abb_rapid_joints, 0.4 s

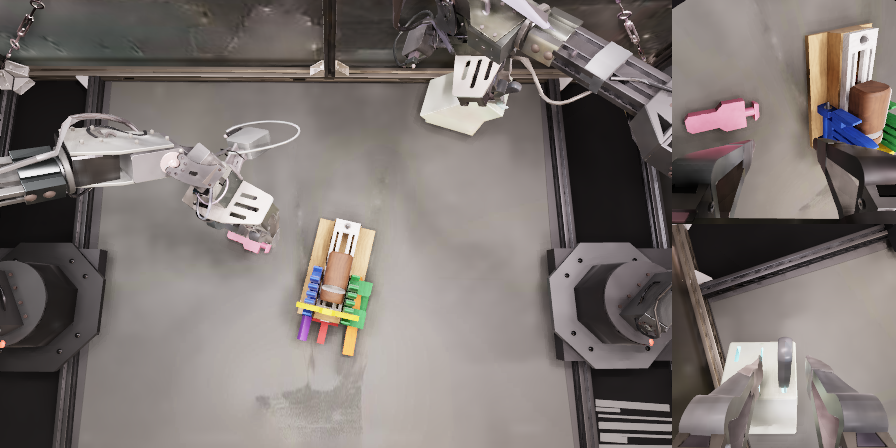R joints -47 26 -13 -16 102 -25, 320 -264 155, -13 -47 -87, -95 31 -3, 34. L joints 28 4 31 -29 45 -23, 104 108 93, -28 -37 -89, -31 -84 44, 49. Camera -3 0 769, 18 -2 -98, 0 -100 2
T_ROB_R: MoveAbsJ [-46.9,26.0,-13.2,-16.0,102.3,-25.1], vmax, fine, tool0;
T_ROB_R: g_MoveTo 33.6;
T_ROB_L: MoveAbsJ [28.0,4.4,30.7,-29.3,44.8,-22.5], vmax, fine, tool0;
T_ROB_L: g_MoveTo 48.6;

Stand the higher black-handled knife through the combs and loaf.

T_ROB_R: g_MoveTo 33.8;
T_ROB_L: MoveAbsJ [33.4,0.0,40.7,-34.6,38.1,-51.1], vmax, fine, tool0;
T_ROB_L: g_MoveTo 49.3;
